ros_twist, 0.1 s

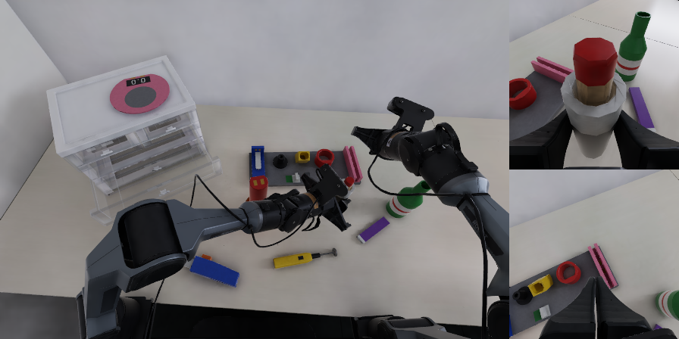R 401 -284 226, 65 -10 -75, -33 -93 -15, 0. L 300 -208 129, 47 -72 -51, -84 -55 0, 41. Camera 3 -2 709, 53 3 -85, 7 -100 1

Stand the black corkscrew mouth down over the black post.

right_twist: {linear: {x: 0.000, y: 0.000, z: 0.000}, angular: {x: 0.00, y: 0.00, z: 0.00}}
right_gripper: {position: 0.000}
left_twist: {linear: {x: -0.002, y: -0.003, z: 0.009}, angular: {x: 0.00, y: 0.00, z: 0.00}}
left_gripper: {position: 0.000}
